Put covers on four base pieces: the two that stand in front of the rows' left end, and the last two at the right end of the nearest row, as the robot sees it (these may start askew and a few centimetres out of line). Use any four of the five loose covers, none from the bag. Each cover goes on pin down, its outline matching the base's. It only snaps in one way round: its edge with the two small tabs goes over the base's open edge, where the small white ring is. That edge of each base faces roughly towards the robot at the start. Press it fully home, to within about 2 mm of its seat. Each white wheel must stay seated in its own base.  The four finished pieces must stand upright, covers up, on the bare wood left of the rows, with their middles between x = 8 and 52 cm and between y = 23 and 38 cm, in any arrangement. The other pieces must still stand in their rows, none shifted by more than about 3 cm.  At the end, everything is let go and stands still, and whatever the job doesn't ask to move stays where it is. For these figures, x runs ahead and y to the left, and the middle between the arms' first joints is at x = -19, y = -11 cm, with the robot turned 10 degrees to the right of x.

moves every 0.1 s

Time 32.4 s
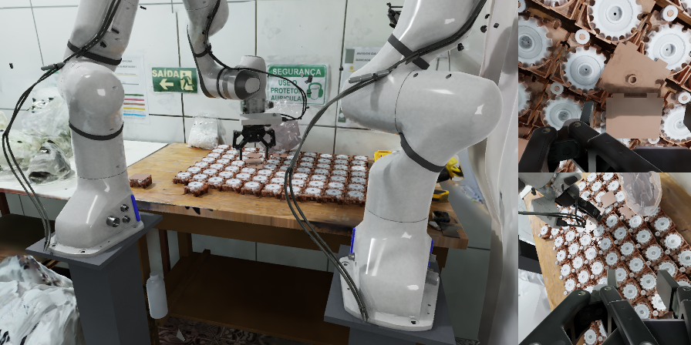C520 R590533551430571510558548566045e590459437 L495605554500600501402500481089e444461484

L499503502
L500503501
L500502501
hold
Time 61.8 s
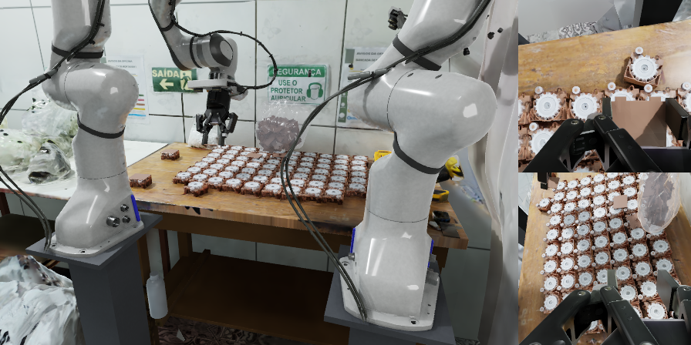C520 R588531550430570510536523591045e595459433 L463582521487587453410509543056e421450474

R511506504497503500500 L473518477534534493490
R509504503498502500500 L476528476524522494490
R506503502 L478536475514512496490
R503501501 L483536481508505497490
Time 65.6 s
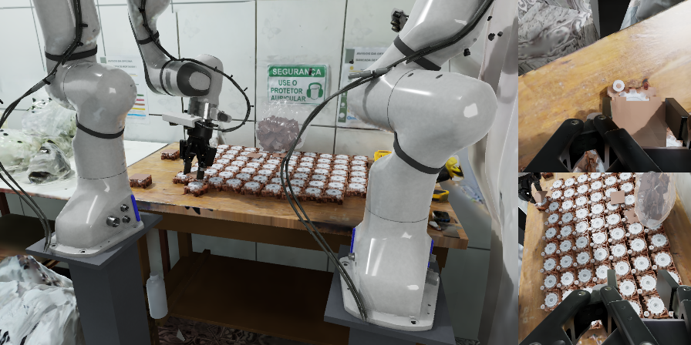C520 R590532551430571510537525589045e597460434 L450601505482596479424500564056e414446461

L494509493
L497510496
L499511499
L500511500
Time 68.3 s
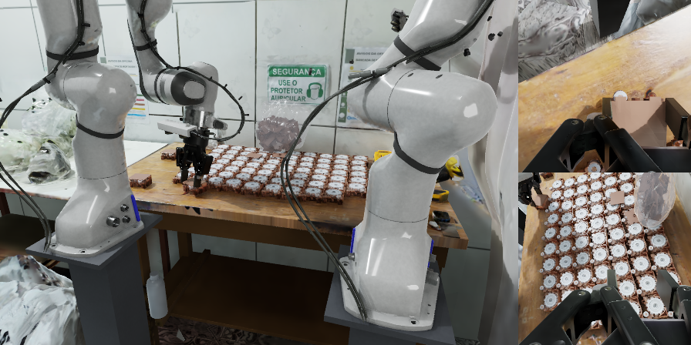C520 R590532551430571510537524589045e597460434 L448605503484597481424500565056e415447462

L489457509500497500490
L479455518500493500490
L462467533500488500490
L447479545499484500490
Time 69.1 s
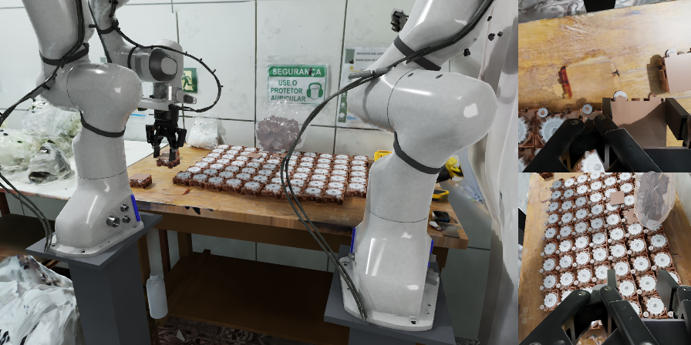C520 R590532551430571510537524589045e597460434 L423592524491598480408500538056e404446455

L440505556496483501490
L445509552495485501490
L460521538495491501490
L474532527495496501490
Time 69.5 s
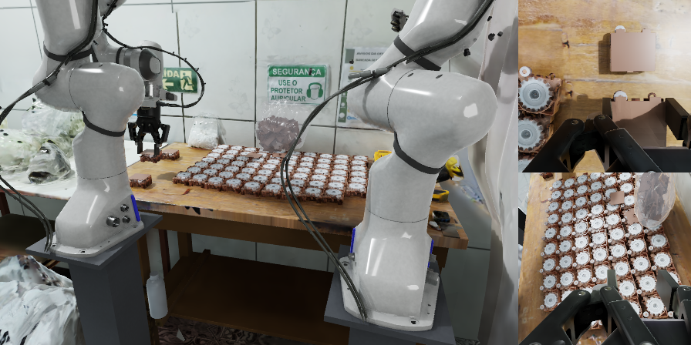C520 R590532551430571510537524589045e597460434 L408594536494597478403499523056e405447466

L487536517496499500490
L496536513497501499490
L498530510
L500524510
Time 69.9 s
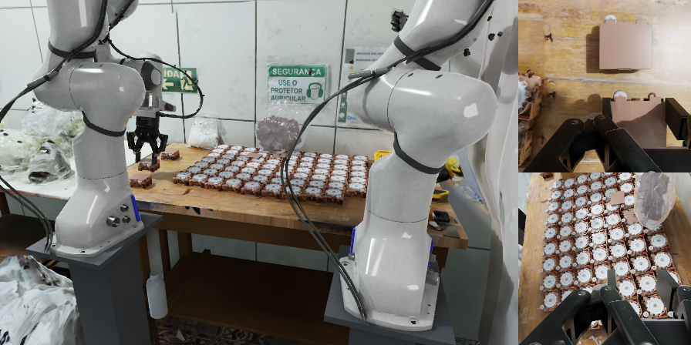C520 R590532551430571510537524589045e597460434 L405601538492597475402498522056e408449476

L501518509
L502515509
L502513509500501497490
L502513508500501497490
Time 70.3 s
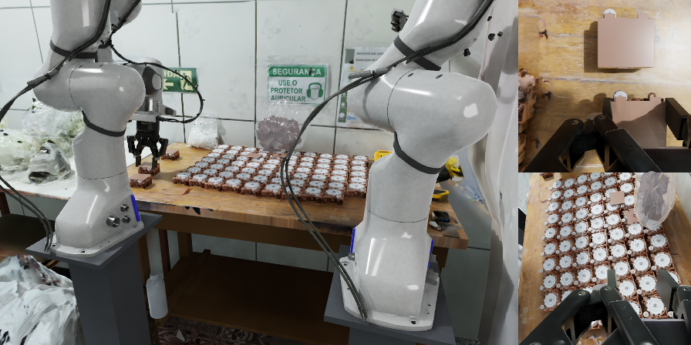C520 R590532551430571510537524589045e597460434 L405605538492596475402498522056e410450480

L502513508500501497490
L502513508500501497490
L502511507499501497490
L502509507499502497490
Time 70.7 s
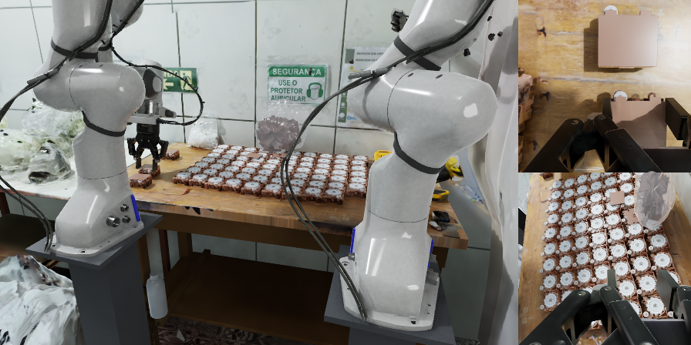C520 R590532551430571510537524589045e597460434 L405607538492596475402498522056e410451482

L502507508500502498490
L502506508
L502506507
L502506507
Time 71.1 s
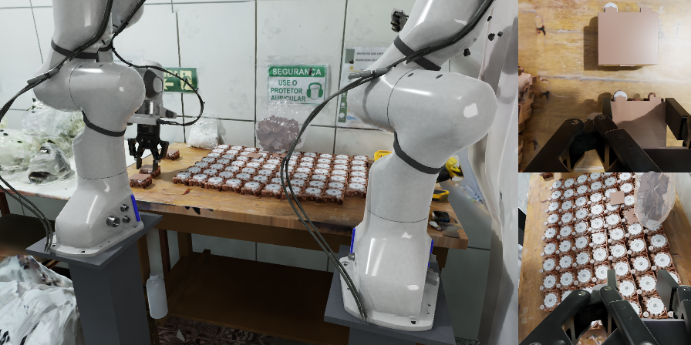C520 R590532551430571510537524589045e597460434 L405608539492597475403498522056e410451483

L501505506
L500504504
L499503503
L499503501
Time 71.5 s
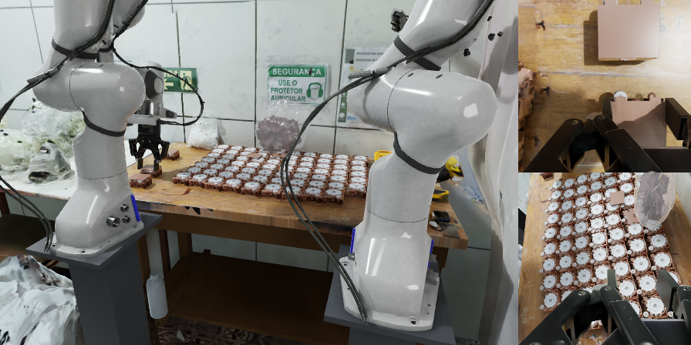C520 R590532551430571510537524589045e597460434 L406608540493597475403499523056e411452484

L499503500
L499503500
L499503500
L499503500499500500532
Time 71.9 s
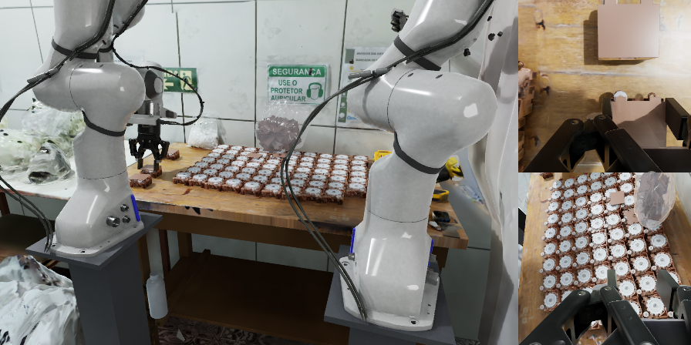C520 R590532551430571510537524589045e597460434 L406608540494597475403500523056e411452484

L499503500499500500532
L499503500499500500532
L500502500499500500525
L500500500500500500515
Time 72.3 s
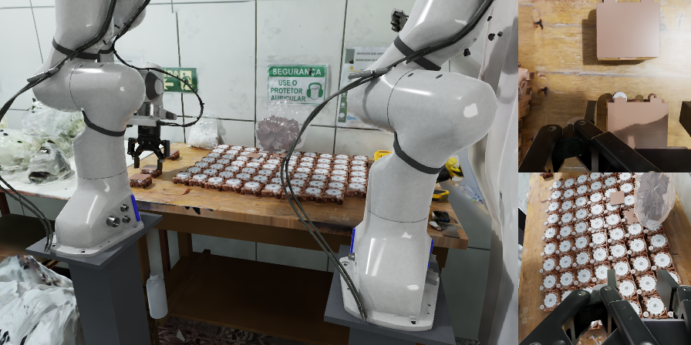C520 R590532551430571510537524589045e597460434 L405609540493596474403500523083e411452486

L500498500500500500506
L500497499
L500497499
L500497499
L500497499
L500497499
L500497499
L500497499
L500491498
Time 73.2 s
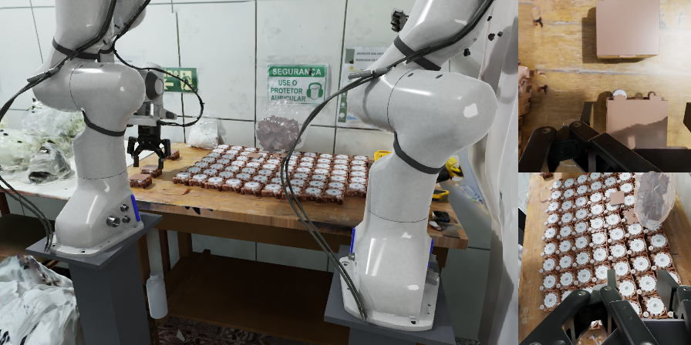C520 R590532551430571510537524589045e597460434 L405609541494597475403500523088e411452485

L500484498
L501472497
L501461496
L515458501501501500500
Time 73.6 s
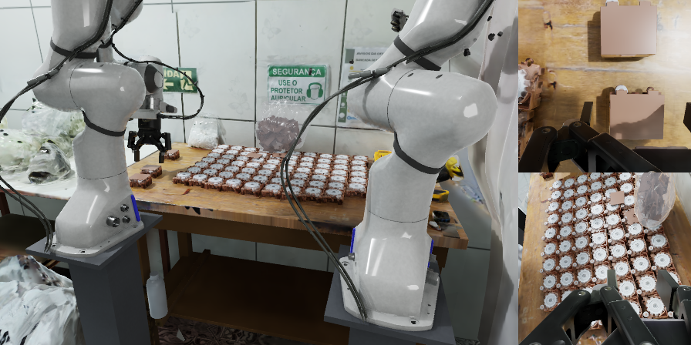C520 R590532551430571510537524589045e597460434 L407602541495597475403501524088e410450480

L528458507502501500500
L550469514504502500500
L568481519505503501500
L581491522505503500500
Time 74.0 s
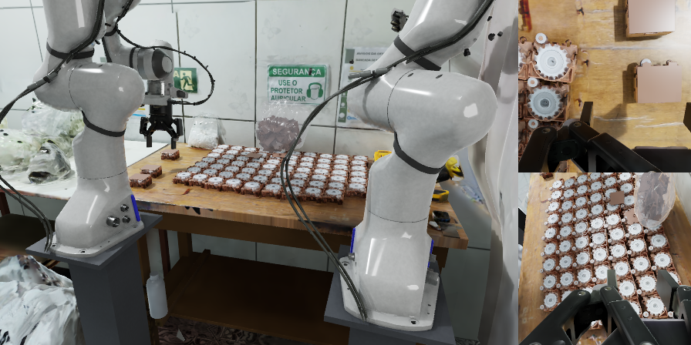C520 R590532551430571510537524589045e597460434 L420592546496598481404502528088e410448472

L587497524504503500500
L588500527505502500500
L587504531505502500500
L587506533506501499500
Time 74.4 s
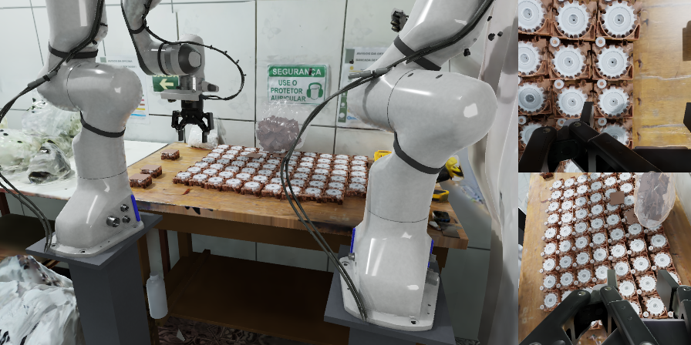C520 R590532551430571510537524589045e597460434 L446589553497599487406501534088e416449475

L587508535506501499500
L588509536506501499500
L589509536506502499500
L587511535506502499500
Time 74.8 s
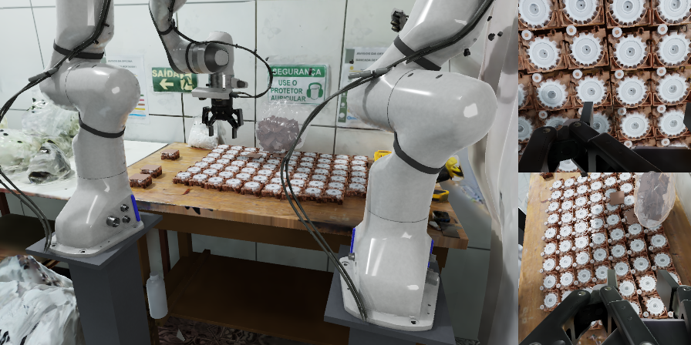C520 R590532551430571510537524589045e597460434 L468587560499600494408501539088e423452481

L584513535507502499500
L566529530506501500500
L550543525504499501500
L529553518502498502500
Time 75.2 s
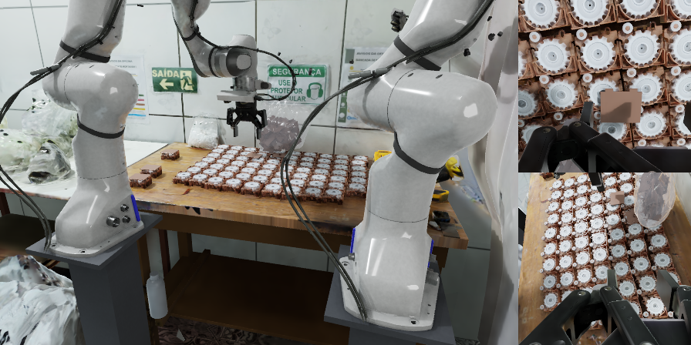C520 R590532551430571510537524589045e597460434 L491591568502600499409502542088e432458489

L515556513501498502500
L508547510501498502500
L505538508502498502500
L504524507502498502500
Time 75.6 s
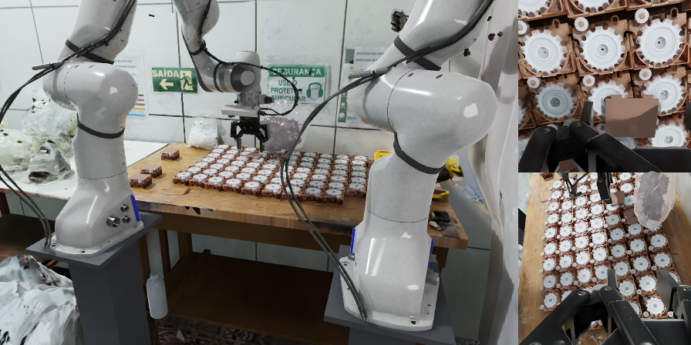C520 R590532551430571510537524589045e597460434 L492603569502600498409502542088e437464496

L504516506502498502500
L503510505502498502500
L503509504502498502500
L502509503502498502500
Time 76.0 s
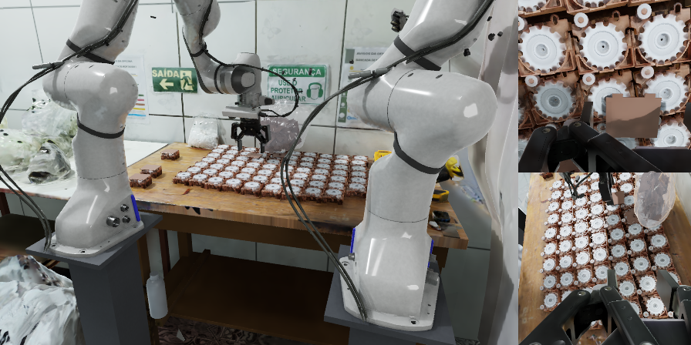C520 R590532551430571510537524589045e597460434 L493604570502600498409502542088e438465496

L502510503502498502500
L502510502
L502508502
L501505502
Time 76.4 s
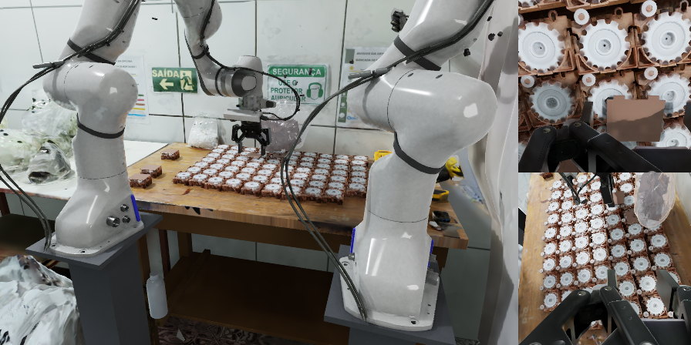C520 R590532551430571510537524589045e597460434 L493606570500600499409500541088e438466497

L500501502
L499499502
L499498501
L499498500
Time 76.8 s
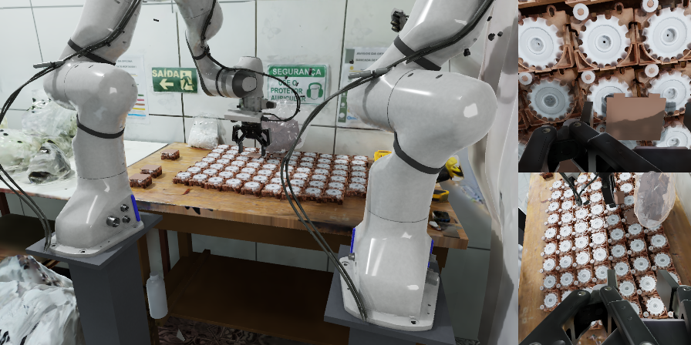C520 R590532551430571510537524589045e597460434 L494606571500600500408500540088e439467498

L499498499
L499499498
L499499498
L499499498
L499499498
L499499498
L499499498
L499499498
L499499498
L499499498
L499499498
L499499498
L499501498
L500503497499501501500
L500503498
L500503498
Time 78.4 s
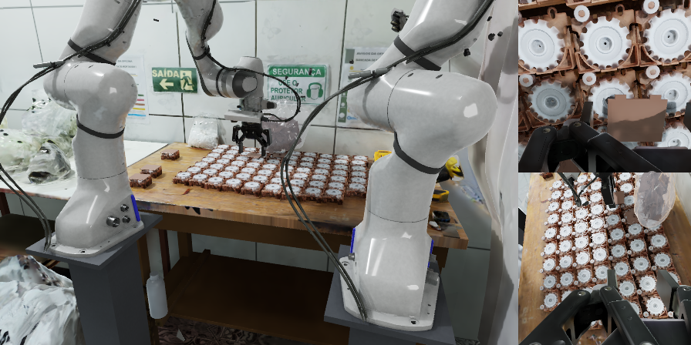C520 R590532551430571510537524589045e597460434 L494607570500600500409500541088e439467498

L500503499
L499503499
L499503500
L499503500
L499502500500500501460
L499502500500500501460
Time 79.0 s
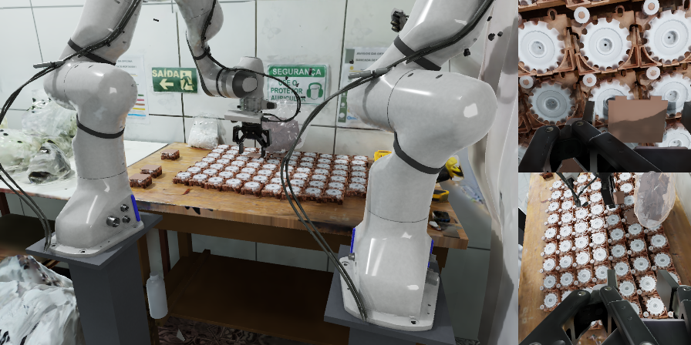C520 R590532551430571510537524589045e597460434 L494607570499600500409500541080e439467498

L500502500500500501460
L500502500500500500460
L501501500500500500460
L501501501500499500460
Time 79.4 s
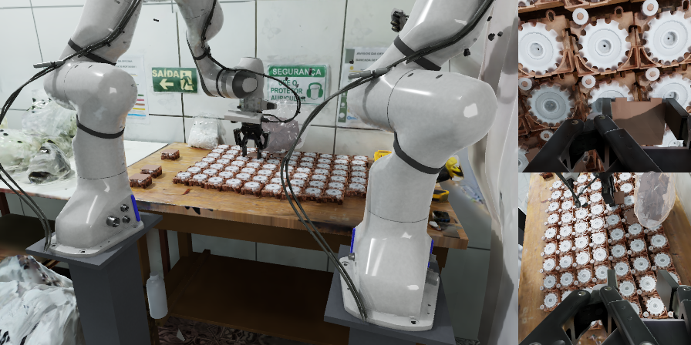C520 R590532551430571510537524589045e597460434 L493607570499600500409499541056e439467498

L501501501500499500460
L501501501500499500460
hold
hold
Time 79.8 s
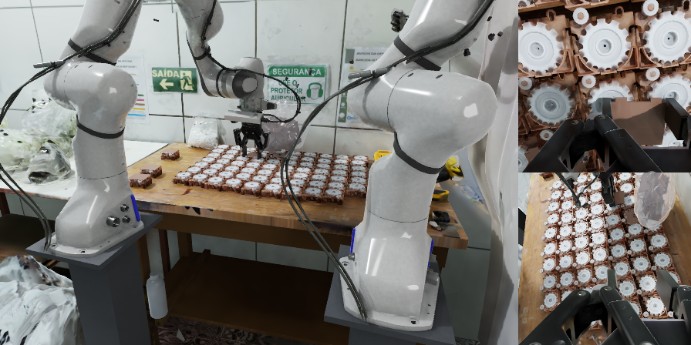C520 R590532551430571510537524589045e597460434 L493607570499600500409499541056e439467498

hold
hold
L501493501
L501485501
L502470499
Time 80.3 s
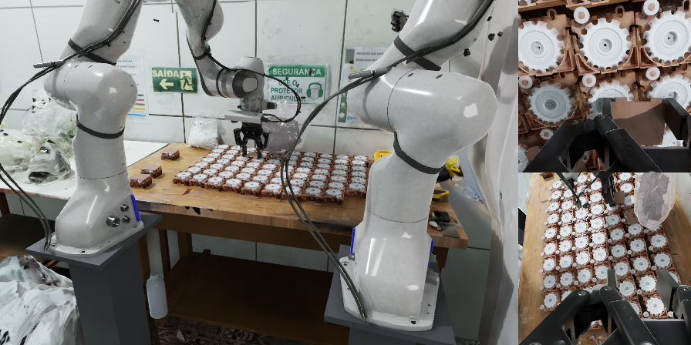C520 R590532551430571510537524589045e597460434 L494606570499600500409499541056e439466497

L503455497
L516452479
L528455462500499499490
L541469443
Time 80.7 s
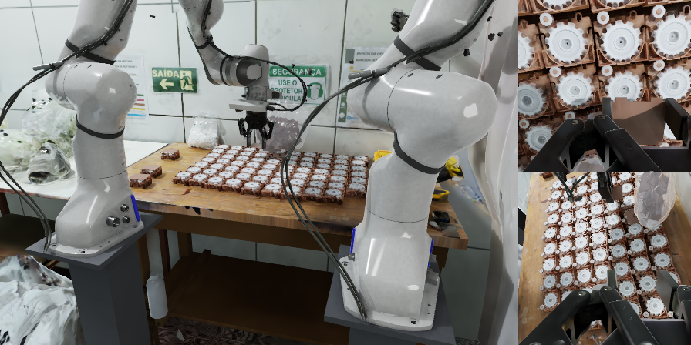C520 R590532551430571510537524589045e597460434 L500596566499600500408499540056e439463492

L547482431500498500490
L548491425500498500490
L546494426500497500490
L545494430
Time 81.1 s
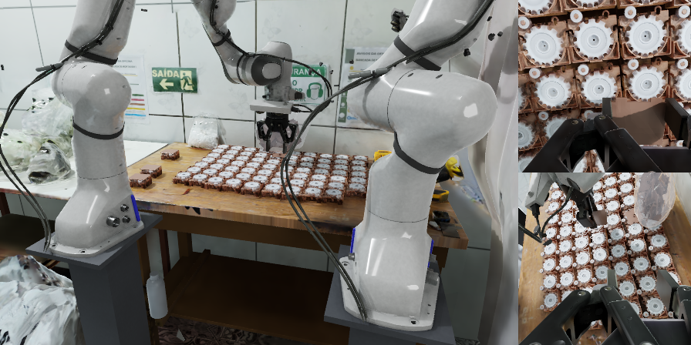C520 R590532551430571510537524589045e597460434 L517595545499600499407499538056e442461485

L544493433501497499490
L545493435501497499490
L546493435501497499490
L548494436501497499490
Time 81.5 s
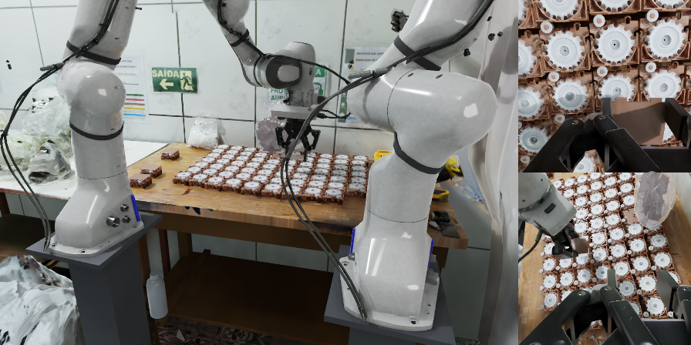C520 R590532551430571510537524589045e597460434 L530595526498600499406499535056e446461480

L550495437501497499490
L551496441
L551498444500498499490
L546500453
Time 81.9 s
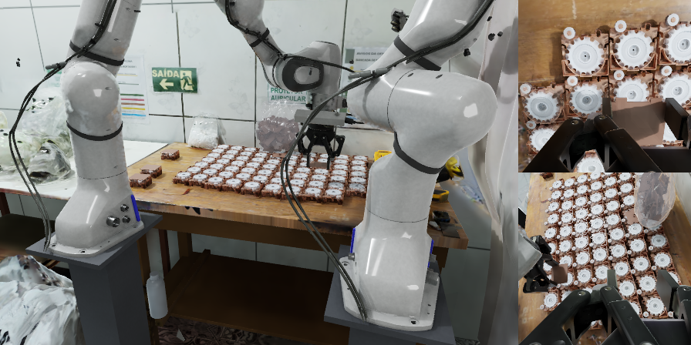C520 R590532551430571510537524589045e597460434 L546594504500600500405500532056e452463474

L540502461500498500490
L528507477
L519512488
L511509498
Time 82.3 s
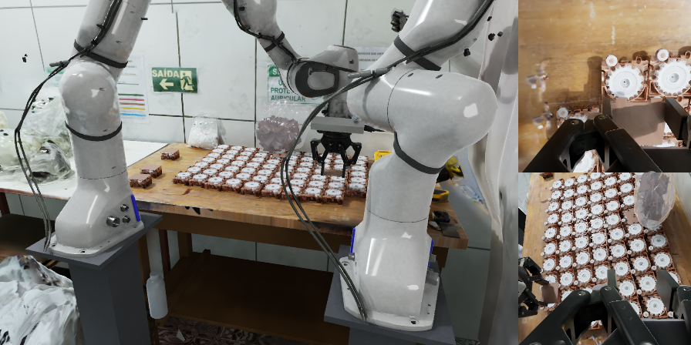C520 R590532551430571510537524589045e597460434 L554597494499600500405499531056e458466472

L507505502
L506499503
L505496503
L505495503
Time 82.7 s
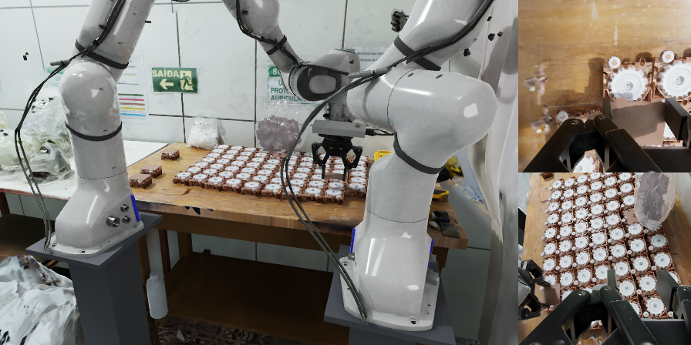C520 R590532551430571510537524589045e597460434 L554599494498600500405498531056e459467473

L504495503
L503496503
L502497502
L500498501
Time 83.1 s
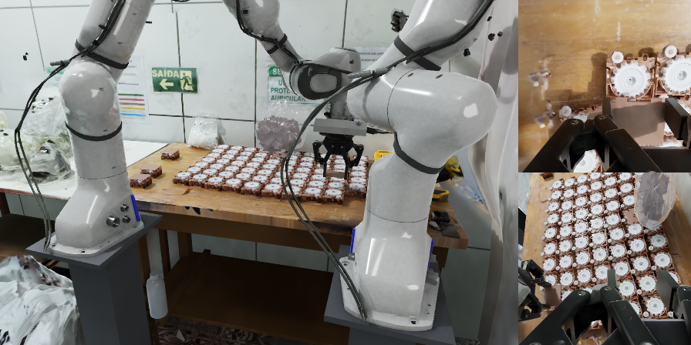C520 R590532551430571510537524589045e597460434 L555598495499600500405499531056e459467473

hold
hold
L499499498
hold
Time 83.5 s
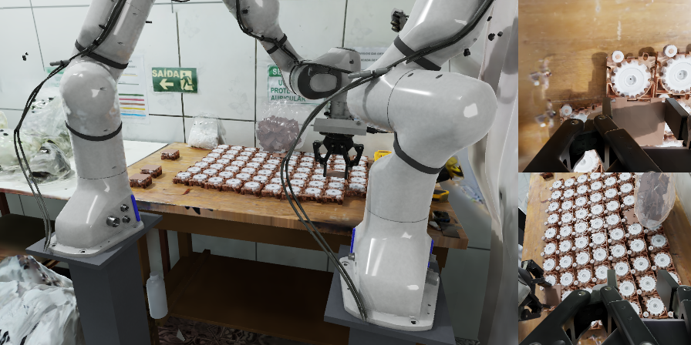C520 R590532551430571510537524589045e597460434 L556598495499600500405499531056e459467473

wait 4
L498502498
L498504495
L497507490
L496509486
L497511484
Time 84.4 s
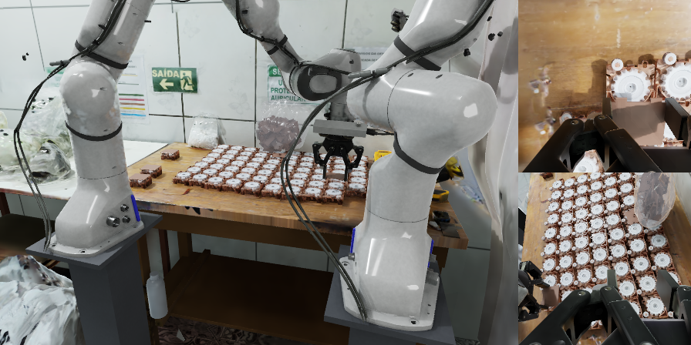C520 R590532551430571510537524589045e597460434 L555599493498600499405499531056e459467473

L498512483501499499490
L500513486
L501515488
L501516492
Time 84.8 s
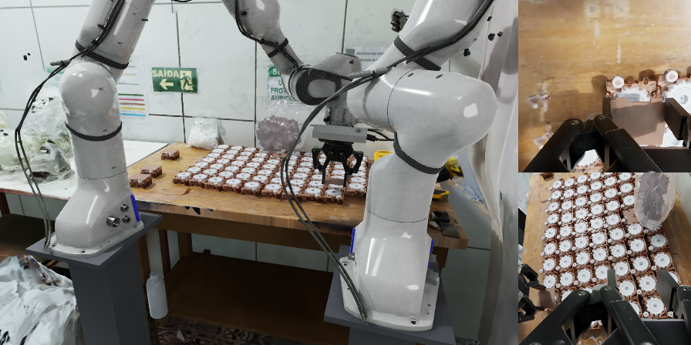C520 R590532551430571510537524589045e597460434 L554601489498600499405498531056e459467472

L502517495
L503516497
L503515499
L504513499
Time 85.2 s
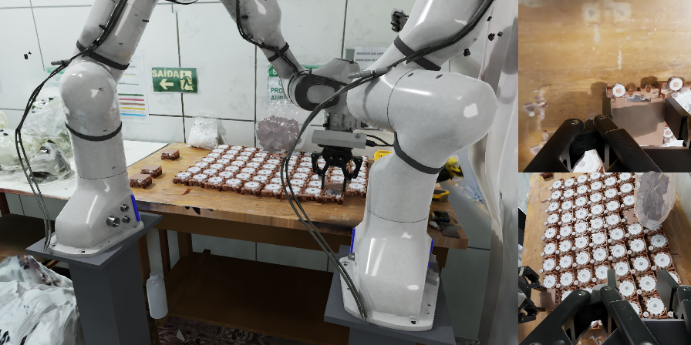C520 R590532551430571510537524589045e597460434 L553604488498600499405498531056e460468472

L504511499
L504510500
L504510500
L503510500
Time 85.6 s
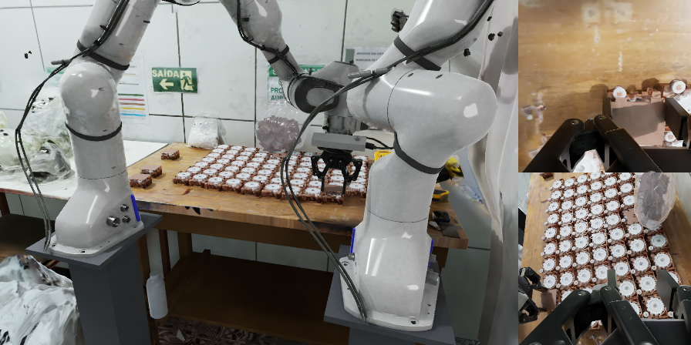C520 R590532551430571510537524589045e597460434 L553606488498600499405498531056e461469472

L502510500
L501510500
L501510500
L501509500
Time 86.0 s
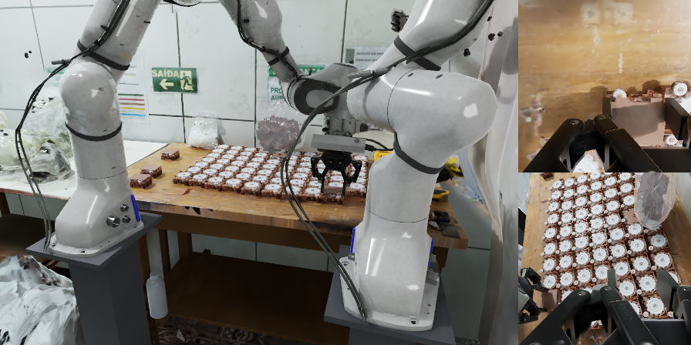C520 R590532551430571510537524589045e597460434 L553607488498600499405499531056e462470473

L501509500
L501508500
L501508500
L501508500
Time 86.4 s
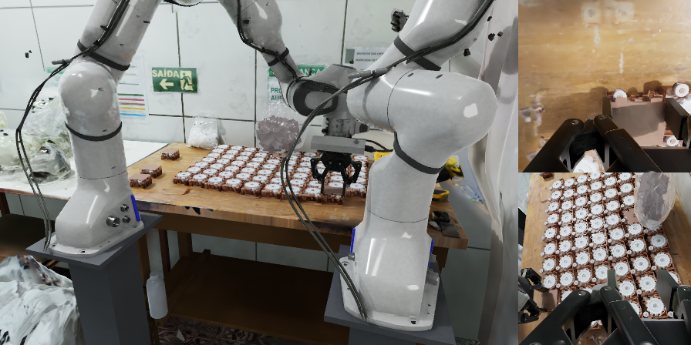C520 R590532551430571510537524589045e597460434 L553608488499600500405499531056e462470472

L501506500
L501503500
L501503500
L501503500
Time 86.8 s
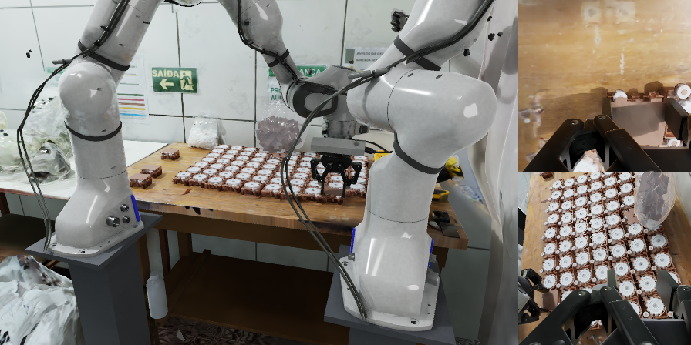C520 R590532551430571510537524589045e597460434 L553608488499600500405499531056e462470472

L501503500
L498508500
L496513499
L494518499
L493523498
L493523498
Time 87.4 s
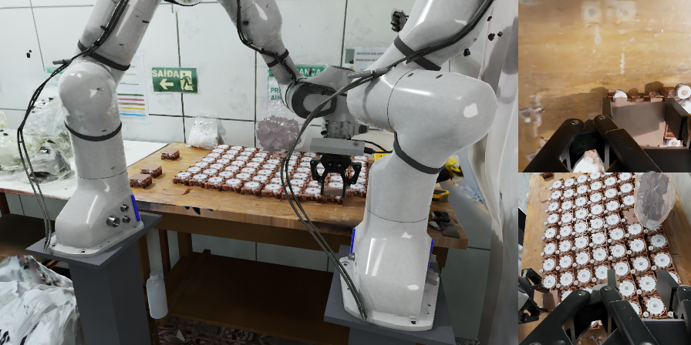C520 R590532551430571510537524589045e597460434 L553608488500600501405500531056e462470472

L493523498
L495515499
L497507499
L498496500
L499485500
L498471500
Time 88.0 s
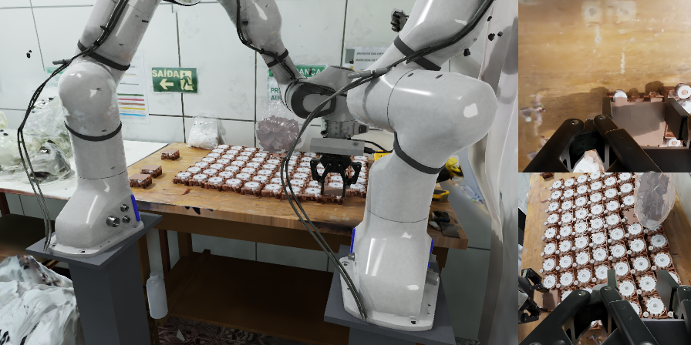C520 R590532551430571510537524589045e597460434 L553608488501600501405501531056e461469471

L498458500
L489444504
L480435507
L457446517
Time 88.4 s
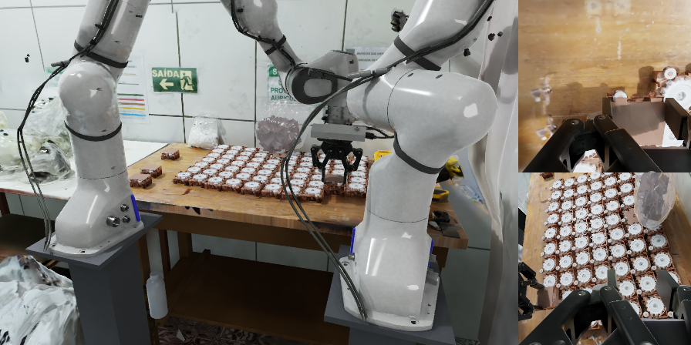C520 R590532551430571510537524589045e597460434 L554599489501600503405500530056e458465470

L434462526497499501490
L416478533497500502490
L407486537497500501490
L408488537
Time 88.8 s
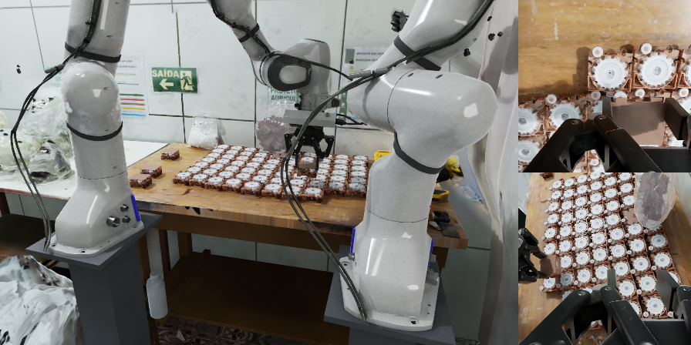C520 R590532551430571510537524589045e597460434 L535592500498600503404498527056e445457470

L410488535497501498490
L412487534498501498490
L414486534498501498490
L415486534499501498490
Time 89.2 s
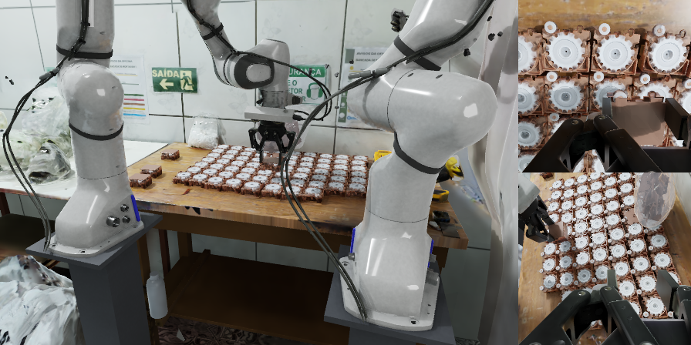C520 R590532551430571510537524589045e597460434 L506593515497600501403497526056e431451468

L417486534499502497490
L418487534499502497490
L419488534499502497490
L420488534499501497490
